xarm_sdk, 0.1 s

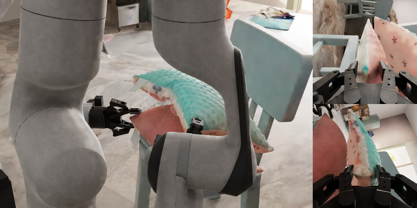R 400 -162 174, 78 62 0, 15 -18 97, 43. L 530 218 7, 66 -75 4, -3 3 100, 40. Camera -240 -755 683, 59 67 -45, 75 -66 0
right.set_servo_cartesian([399.5, -162.3, 173.9, 90.1, -13.5, 128.5])
right.set_gripper_position(428)
left.set_servo_cartesian([530.2, 217.6, 6.6, 87.7, 0.0, 41.7])
left.set_gripper_position(398)

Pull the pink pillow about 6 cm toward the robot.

right.set_servo_cartesian([399.5, -162.3, 174.0, 90.1, -13.5, 128.5])
right.set_gripper_position(27)
left.set_servo_cartesian([518.8, 219.2, 9.5, 87.7, 0.0, 41.7])
left.set_gripper_position(1)
